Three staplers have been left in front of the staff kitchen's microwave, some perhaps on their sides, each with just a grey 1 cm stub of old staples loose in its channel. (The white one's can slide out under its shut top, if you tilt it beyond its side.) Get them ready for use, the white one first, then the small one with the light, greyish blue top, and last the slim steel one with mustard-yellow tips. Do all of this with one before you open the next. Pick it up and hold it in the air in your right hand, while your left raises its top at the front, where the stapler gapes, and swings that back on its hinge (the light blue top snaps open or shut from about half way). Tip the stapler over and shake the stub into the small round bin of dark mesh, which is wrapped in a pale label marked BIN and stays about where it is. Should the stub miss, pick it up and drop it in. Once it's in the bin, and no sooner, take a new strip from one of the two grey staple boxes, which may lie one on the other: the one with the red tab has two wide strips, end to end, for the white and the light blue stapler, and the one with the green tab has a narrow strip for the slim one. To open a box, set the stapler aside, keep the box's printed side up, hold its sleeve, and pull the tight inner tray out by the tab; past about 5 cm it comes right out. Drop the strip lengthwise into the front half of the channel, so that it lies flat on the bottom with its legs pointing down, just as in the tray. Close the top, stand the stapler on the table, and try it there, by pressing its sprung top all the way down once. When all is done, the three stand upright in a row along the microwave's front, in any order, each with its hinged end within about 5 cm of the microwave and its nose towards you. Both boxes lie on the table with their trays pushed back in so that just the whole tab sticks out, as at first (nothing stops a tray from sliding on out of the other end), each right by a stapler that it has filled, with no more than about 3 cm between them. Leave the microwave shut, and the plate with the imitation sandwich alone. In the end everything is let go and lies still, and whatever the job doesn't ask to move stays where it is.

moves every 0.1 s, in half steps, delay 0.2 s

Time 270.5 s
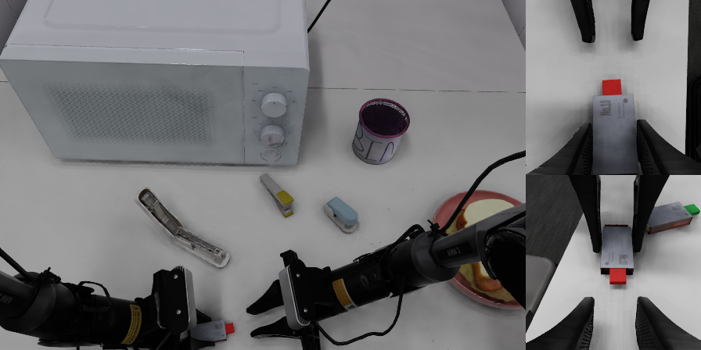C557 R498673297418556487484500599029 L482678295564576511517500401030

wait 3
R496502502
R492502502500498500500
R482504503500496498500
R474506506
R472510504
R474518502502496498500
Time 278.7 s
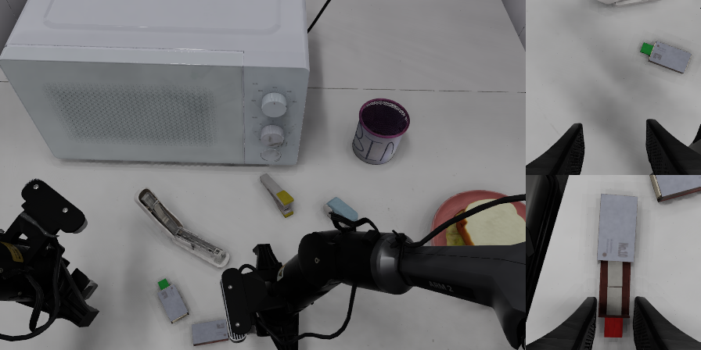C557 R497672298459591495480496598025 L442644303518594529581503441043

R492498504 L502490508
R494500506 L502490508
R494500506 L502490508
R494500504 L502494506
R496500502 L502496504
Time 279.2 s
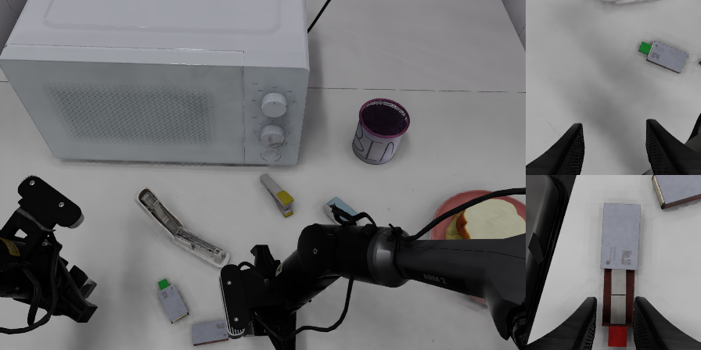C557 R496672297458590492480499598025 L442643304519594528581501442043

hold
hold
hold
hold
R494500498
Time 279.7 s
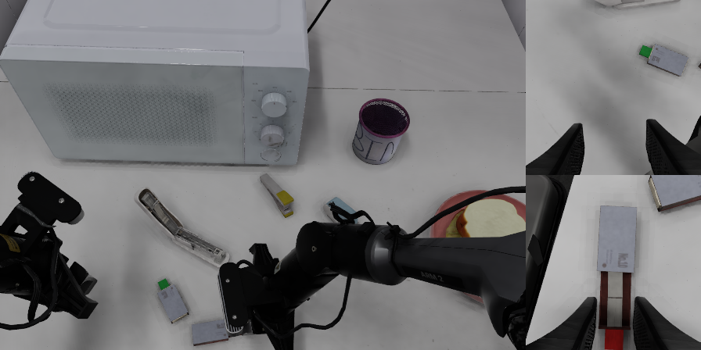C557 R495672298457590492480499598025 L442642304519594528581501442043

R488498499500498498500
R484498497
R486500495500496498500
R487502491
R485502489500494498500
R485500491
R492500492
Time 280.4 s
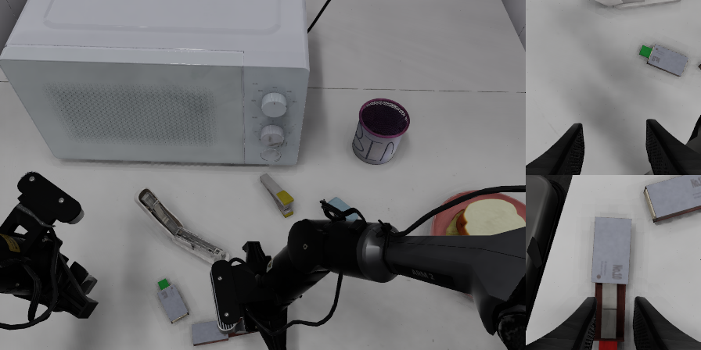C557 R492672298457590491479500598025 L442642304519594528582501442043

R496500494
R500502494
R500502494
R500502494
R500502494
R500502496
hold
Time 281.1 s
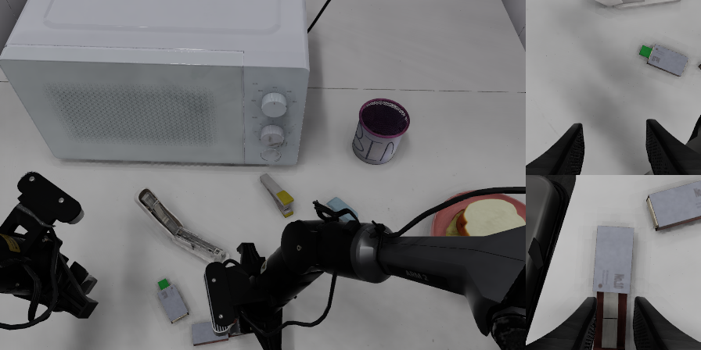C557 R491671297458590491478500598025 L442642304519594528582501442043

hold
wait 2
R508494502
R518486503
R522490503500502500500
R522494505
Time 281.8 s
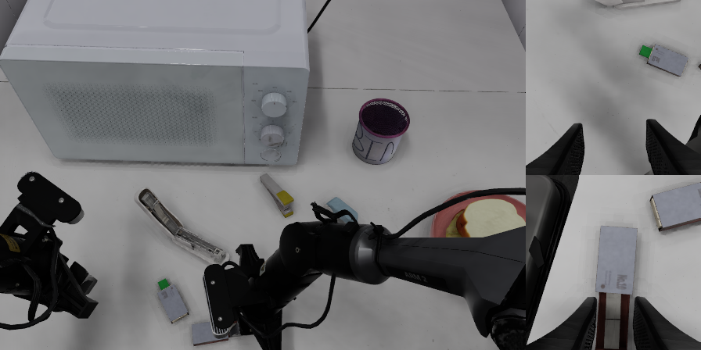C557 R491672297458590490477500597025 L442642304519594528582501442043

R522500505500504502500
R520502507
R514500507
R508496508
R504494508
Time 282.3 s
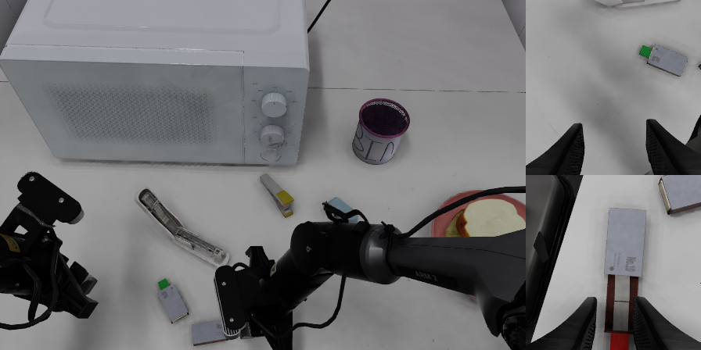C557 R495672296459591489477502597025 L442642304519594528582501442043

R503492510504504502500
R503492510504504502500
R503492510502506502500
R502494508
R502498506
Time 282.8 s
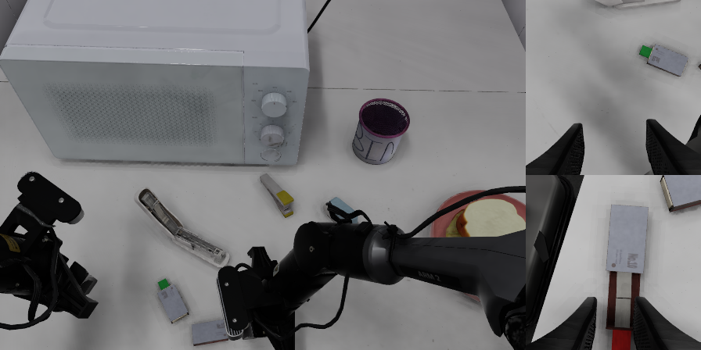C557 R495672296459590489477501597025 L442642304519594528582501442043

hold
hold
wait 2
R500504500500500502492
R500508502500500502492
R498518502
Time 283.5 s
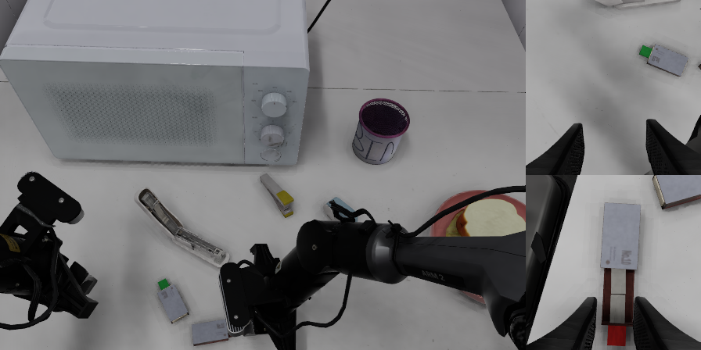C557 R496672297458590490479501598024 L442642304519594528582501442043

R498526502
R500530500
R502532498
R502524498
R502518498
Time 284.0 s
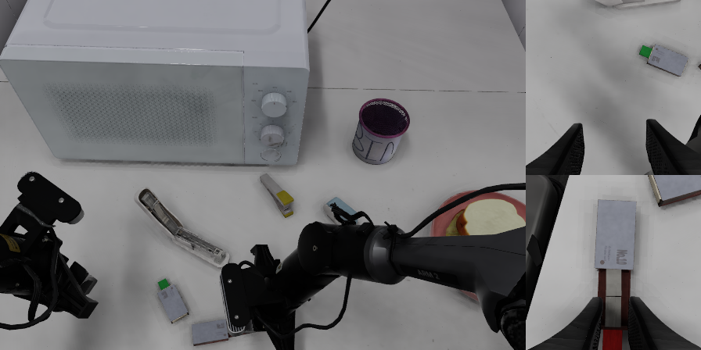C557 R496674298457590492480500598018 L442642304519594528582501442043

R502514496
R502512496
R502512496
R502510496
R500508498
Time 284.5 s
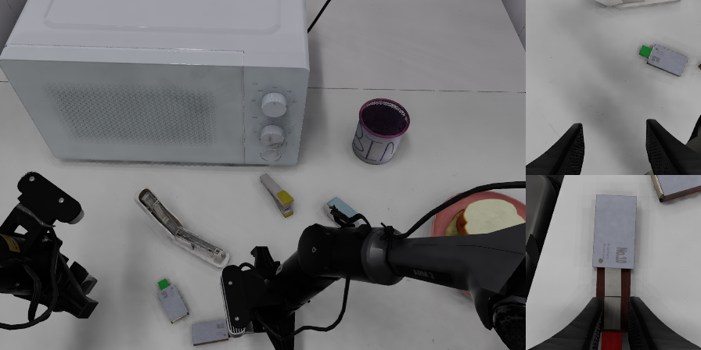C557 R496676298457590491480500598018 L442642304519594528582501442043

R500504498
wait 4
R498502500
hold
hold
hold
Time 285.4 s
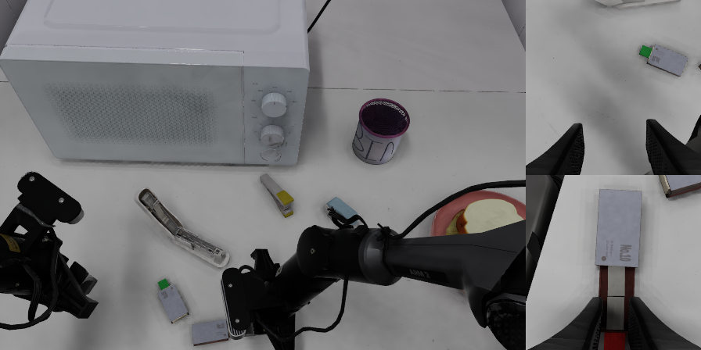C557 R496677298457590491479500598018 L442642304519594528582501442043

hold
R500502500500498500489
R500502500500498500489
hold
hold
hold
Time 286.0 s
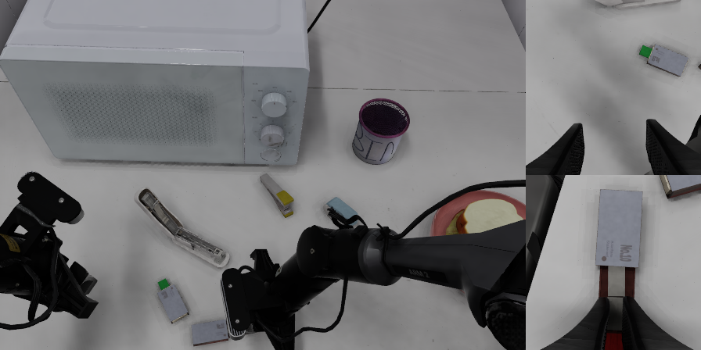C557 R496677298457590491479500598010 L442642304519594528582501442043

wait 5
R500494502
R500486500
R498470504500502498500
R496454506500504500500
R484434527500518498500
R473422546500530498500
R464426568500550496500
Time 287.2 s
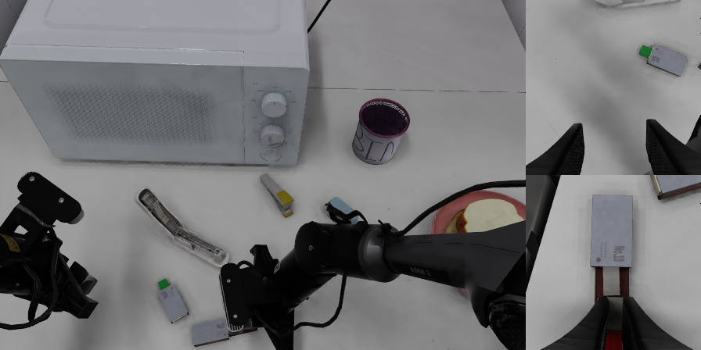C557 R495674299458590492481501598010 L442642304519594528582501442043

R458434575500560494500
R455456581498570492500
R453480583495574490500
R457504579495568490500
R458514575496560492500
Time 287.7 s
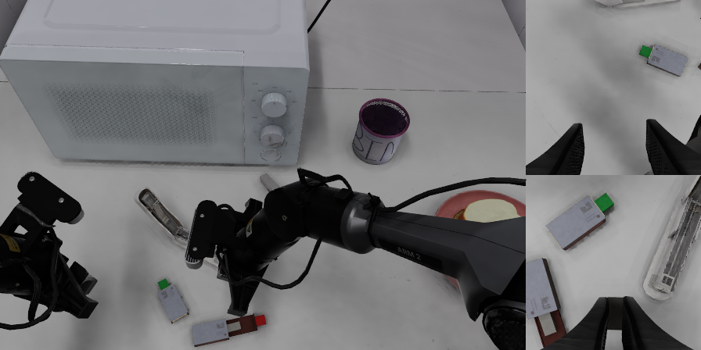C557 R486663317462592509525501597010 L442642304519594528582501442043

R471510552500538494500
R484502529500522496500
R492494508502508498500
R496490500
R498486498
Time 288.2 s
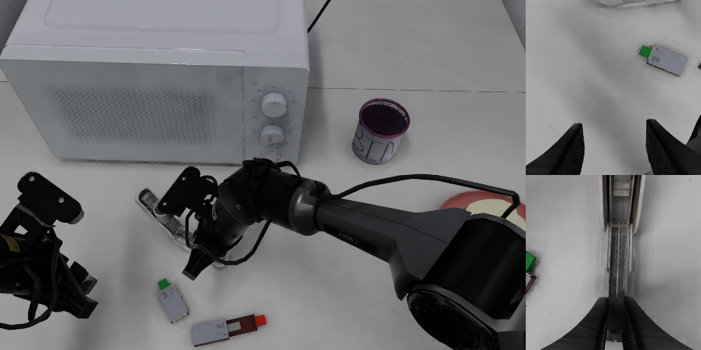C557 R480668328469594516550501587010 L442642304519594528582501442043

R498486498
R498486498
R498486498
R498488500
R498488502
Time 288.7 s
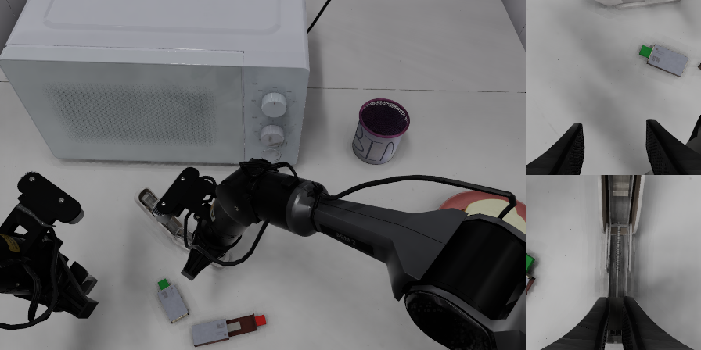C557 R480668327470594516550501587010 L442642304519594528582501442043

R498490502
R500494500
R500498500
hold
hold
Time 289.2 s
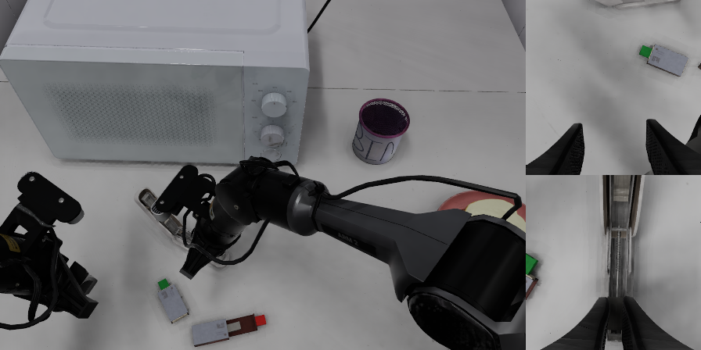C557 R480666328470594517550500587010 L442642304519594528582501442043

hold
R498504500
R498506502
R494514504
R492520506
R492526506498500500500
R494526504
R494518504
R494512504
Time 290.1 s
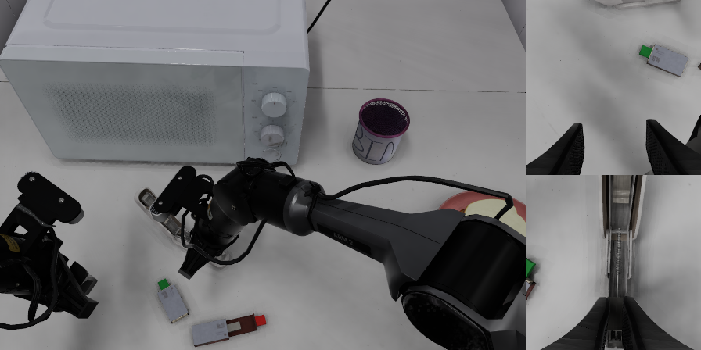C557 R479669328470594516550501587010 L442642304519594528582501442043

R494508506
R494506506
R494506506
R494508504
R496506504
R498504502
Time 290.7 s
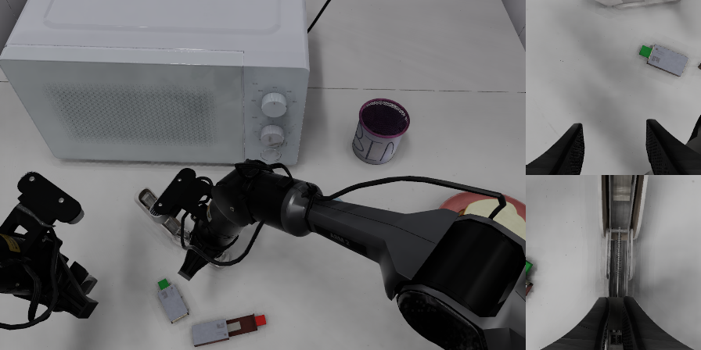C557 R479669328470594517550501587010 L442642304519594528582501442043

hold
hold
hold
hold
hold
R502500502
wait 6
R502498502
hold
hold
R500498502
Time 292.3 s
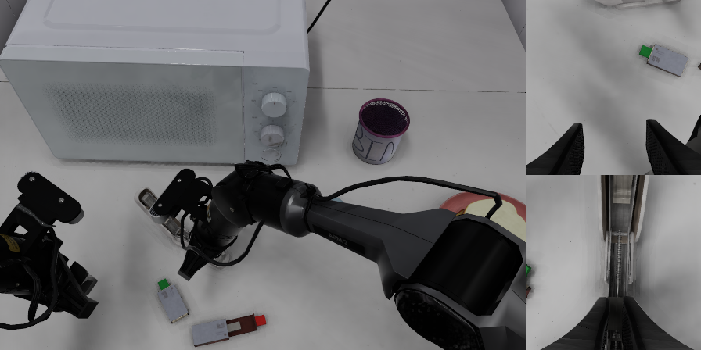C557 R479670329469594517550501587010 L442642304519594528582501442043

hold
hold
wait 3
R502500498500502498510
R502500498500502498510
R502500498500502498506
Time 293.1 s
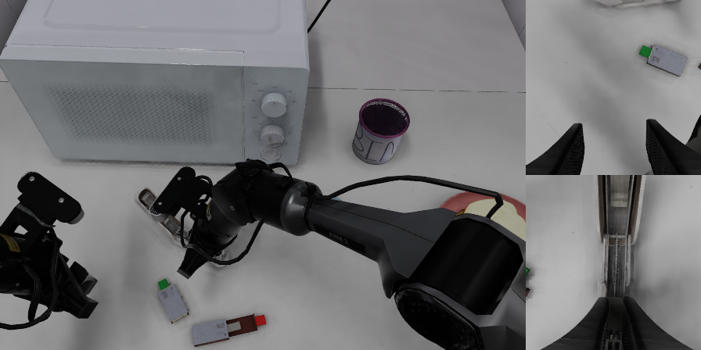C557 R478670329469594517550501587013 L442642304519594528582501442043

hold
hold
hold
hold
hold
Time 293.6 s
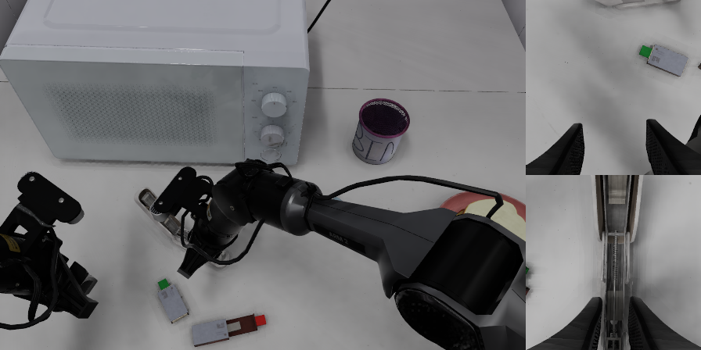C557 R479670329470594517551501586019 L442642304519594528582501442043

hold
hold
R498502498502500502530
R500502500504500502530
R504510500519500509516
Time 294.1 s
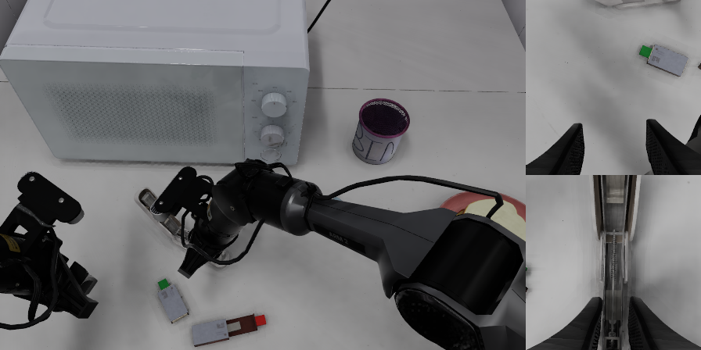C557 R479670329470594517551500586032 L442642304519594528582501442043

R506516500531500518500
R506518498540498532500
R504514498543496542500
R502510496535494552500
R504508496528494560500
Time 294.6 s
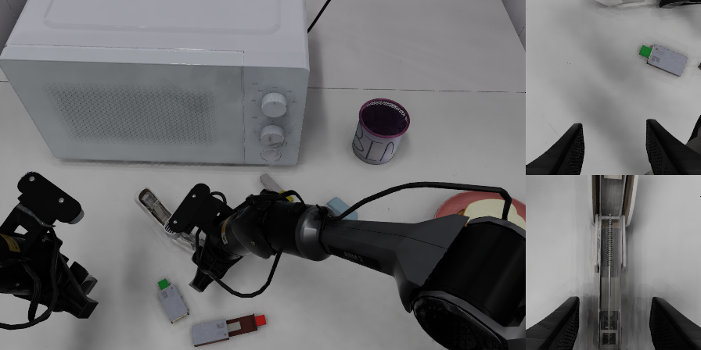C557 R482674328463588531551492585048 L442642304519594528582501442043

R502502494514494559500
R504498492507494554500
R502500494502496534500
R502500494499498518500
R500500496498500508500
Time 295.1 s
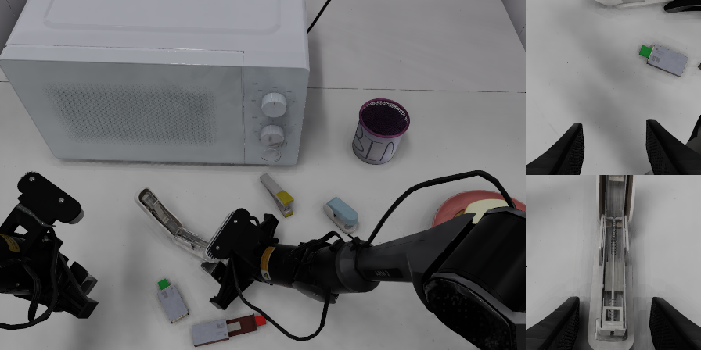C557 R483677327435564540551497586048 L442642304519594528582501442043

R502502498
R504502498
R504502498
R504502498500500502466
R504504498500500500466
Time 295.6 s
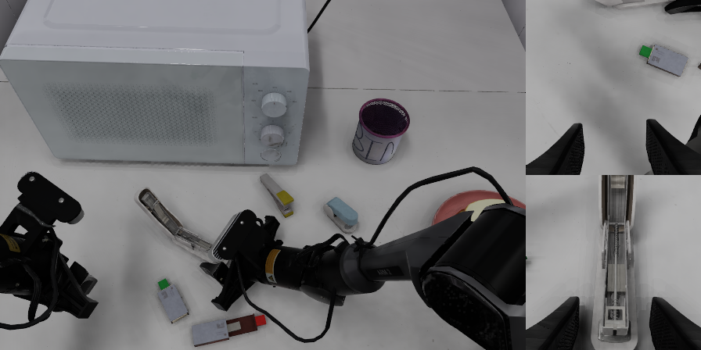C557 R483676327431561540550500586048 L442642304519594528582501442043

R502502500500500500480
R502502500500500500487
R502502500500500500487
R502502500500500500487
hold
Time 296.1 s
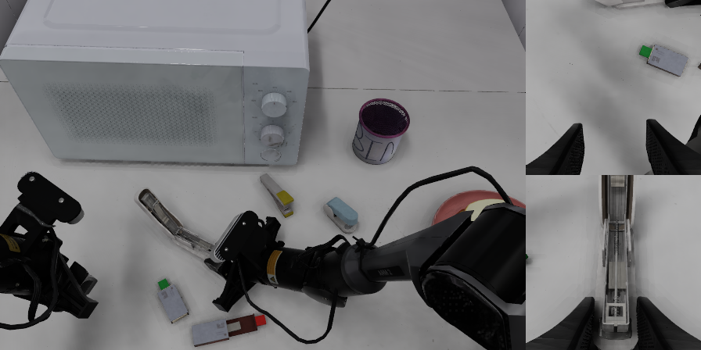C557 R483676326431560540551501586028 L442642304519594528582501442043

hold
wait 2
R500492500 L505502520496494492460
R500482500 L510502539493488484460
R504458508 L521508579484476463472
R505434516 L531512608479464447492
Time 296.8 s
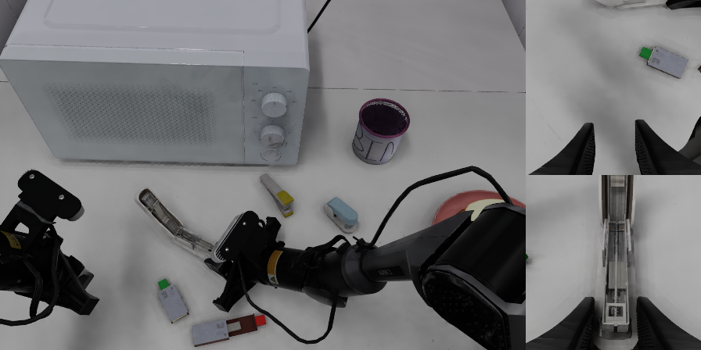C557 R483676326431560540550501586028 L443643306520594527583498444018

R508420534 L536518628474456433500
R507416548 L536520632472450426500
R503434544 L536524632471450424500
R500450532 L538524632471452424500
R495464518 L535522618476460437500
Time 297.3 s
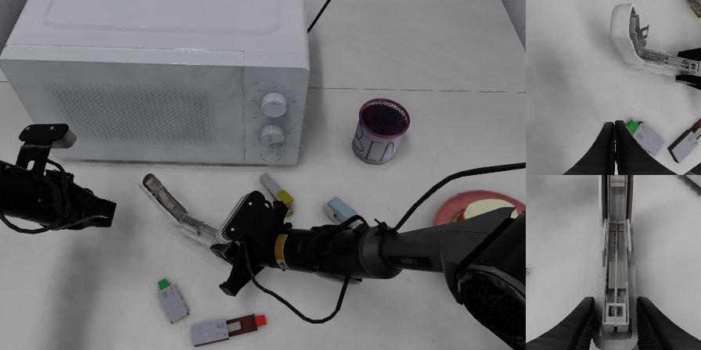C557 R486668330432562538550502586028 L448648330549584521586456475000

R493470514 L530518602481468449500
R491468515506500504490 L520506559490482469500
R491468515506500504490 L512498525495492482500
R491468515506500504490 L506492504500500492500
R491468515506502504490 L504492500
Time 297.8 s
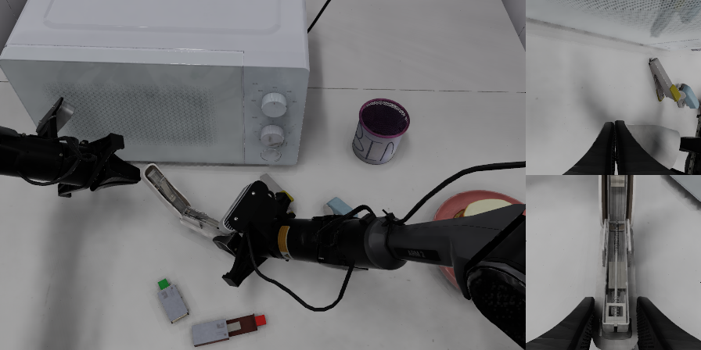C557 R487667331432563537550502587028 L453654351571566526567426505000

R493474510506502504490 L504492498
R494484506 L504494498
R496494502 L504494498
L502496498
hold
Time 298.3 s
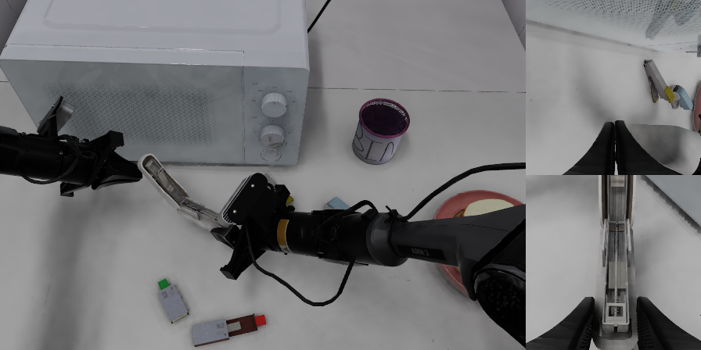C557 R486663333431561540550501586028 L454653351572565526566425505000

hold
hold
hold
hold
L506496498
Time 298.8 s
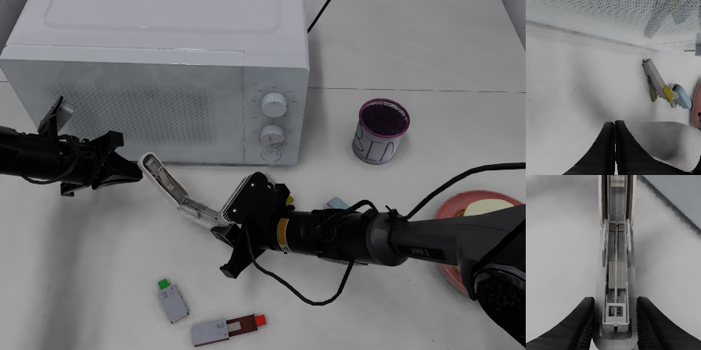C557 R486663334431560540551501586028 L454653351572564526566425504000

L514494495
L527484488500500498500
L539476482
L546472473
L548470471498498498500
L552474469
L556478467
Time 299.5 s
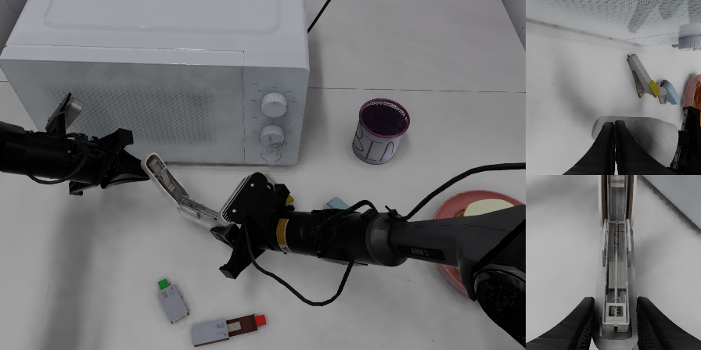C557 R486663334431560540551501586028 L461648348573563526564424503000

L558488466
L558496466
L558508468
L556516471
L548522473
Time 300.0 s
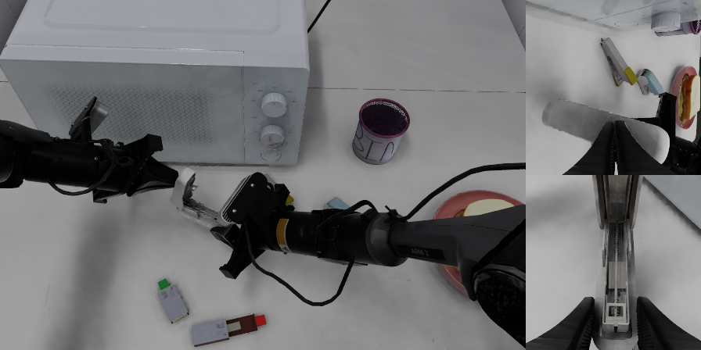C557 R486663334431560540551501586028 L472644342574562525564423503000

L543526477
L535528482
L529530484
L523534485
L517538485
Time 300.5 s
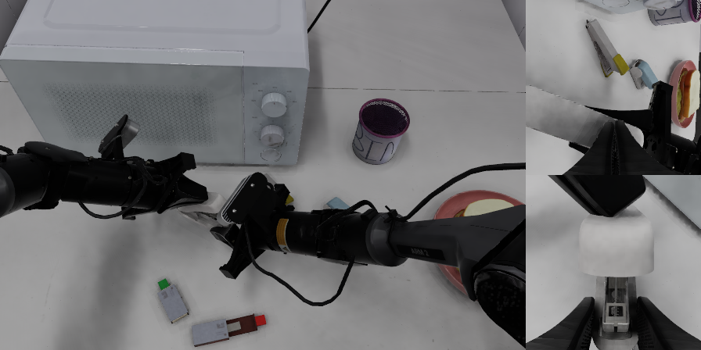C557 R486663334431560540551501586028 L482647337574562526563423503000

L511534489
L506528492
L502522494
L498518494
L498518494
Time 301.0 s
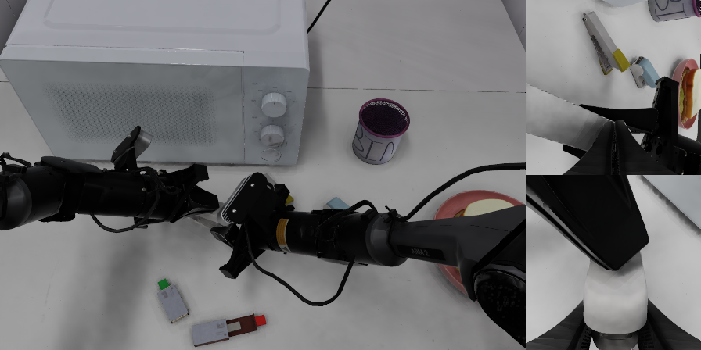C557 R486663334431560540551501586028 L485650336574562527563423503000

L498518494
L498518494
L498514494
L498514494
L498512494
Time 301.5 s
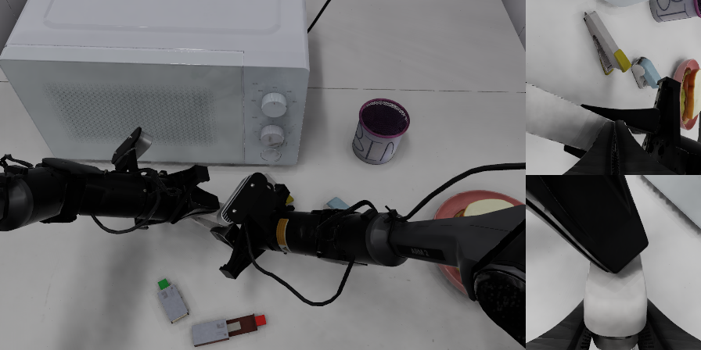C557 R486663334431561540551501586028 L485651336574562527564423503000

L498510496
L498510496
R498496500 L498508496
R498496500 L498506496
R498496500
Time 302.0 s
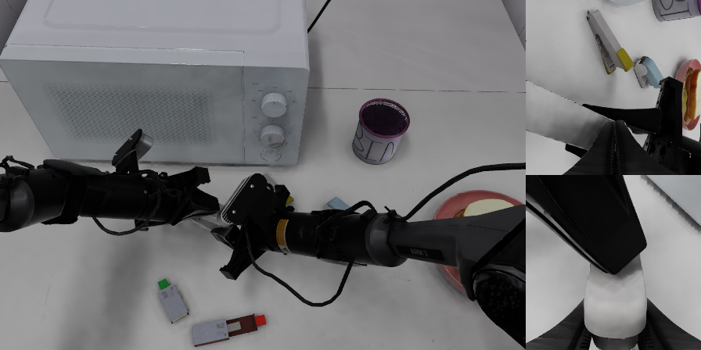C557 R486664333432561540551500586028 L485652335573563527564423504000

R498496500
R498496500
R498496500
R498496500
R498496500
R498496500
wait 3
L496492498
L492484498
L482470495
L476454493
R500500502 L461452482502502502500
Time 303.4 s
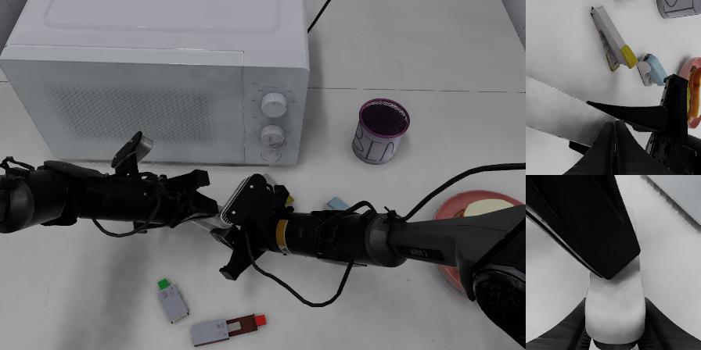C557 R486663333431561540550501586028 L484652334572564526565424504000

R500504504498500496490 L450452471504504508500
R483514513493512486490 L423450452509510521500
R465524520487522477490 L402450440514516535500
R447536525484544467490 L384454429517520549500
R444550531482564461490 L373458423519522557500
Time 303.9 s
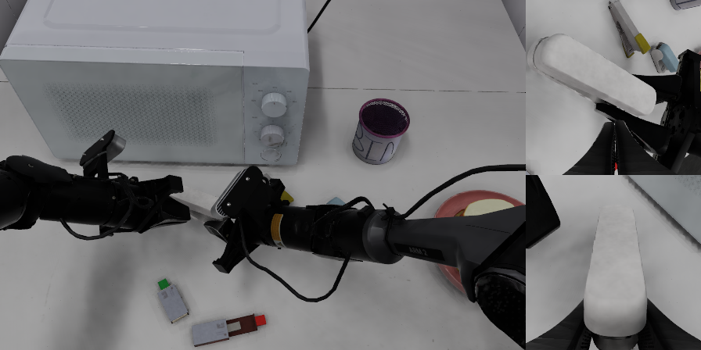C557 R481659336433561543554501584028 L470646327564573525575434498000

R450556533488582463490 L369462422520524561500
R458556537496596470490 L365464422522524565500
R466552538507600482490 L365468422520522563500
R474546538515600491490 L363470422520520561500
R482542531520590503490 L382476431515514549500
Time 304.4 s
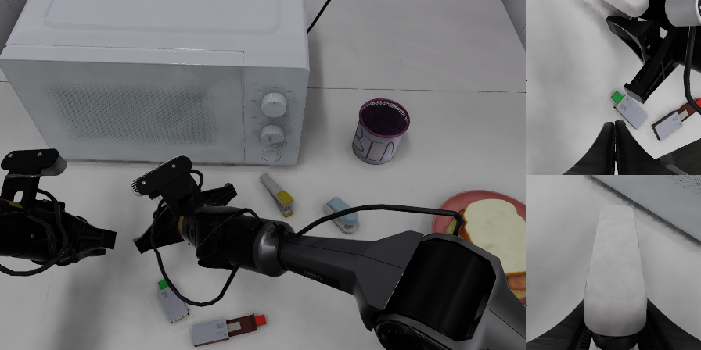C557 R463665342470572563589497546028 L443641311532591527593474475000

R490538527523580513490 L402480440512512537500
R505540518519558509490 L442484463507506522500
R517540513514540503490 L471484482505504510500
R525540509510522495490 L490484495
R526540506507514490490 L498484498
